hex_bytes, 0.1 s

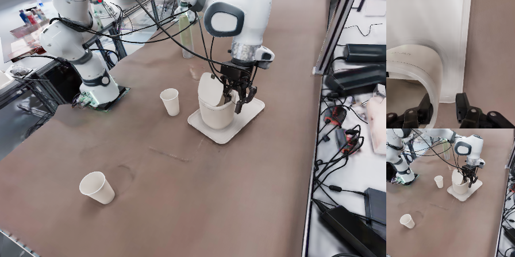R 83 527 558, -19 96 -18, 74 2 -67, 30. Camera 651, -9 75 66, 99 12 0

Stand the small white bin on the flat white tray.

7FE800807800800800868
